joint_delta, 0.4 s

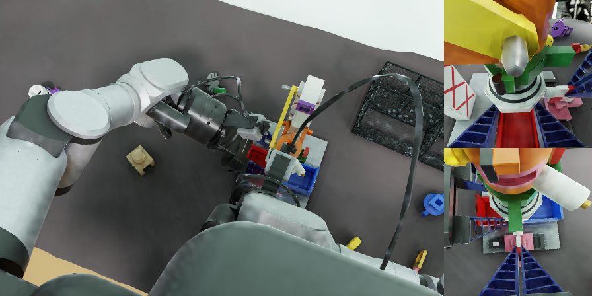R joints -50 -20 74 -107 -14 94 2, 321 5 61, 51 1 -86, -3 -100 -2, 6. L joints -61 30 -93 -33 -3 -59 38, 394 13 43, -3 -89 -45, -100 3 0, 49. Camera 114 21 892, 30 12 -95, 36 -93 0

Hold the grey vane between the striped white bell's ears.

R496499496508494494495494 L500500500500500500500489
